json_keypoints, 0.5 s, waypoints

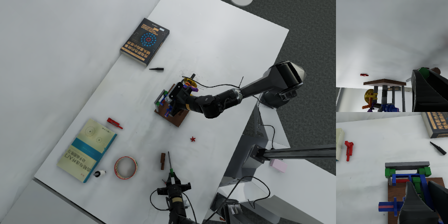R 439 14 162, 71 -5 -71, -9 -100 -2, 26. L 263 299 39, 40 -52 -75, 77 63 -2, 13. Camera 321 237 876, 13 -22 -97, -87 -49 0
{"right": {"points": [354.1, 20.2, 246.9, 440.8, 37.4, 162.5, 436.8, -8.7, 161.7]}, "left": {"points": [214.8, 361.9, 129.7, 276.0, 309.8, 39.0, 250.3, 288.8, 39.8]}}

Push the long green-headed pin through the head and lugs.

{"right": {"points": [354.2, 20.2, 246.8, 440.4, 31.3, 162.3, 437.4, -2.8, 161.8]}, "left": {"points": [308.3, 363.3, 181.0, 371.4, 295.2, 104.3, 353.6, 288.1, 98.5]}}
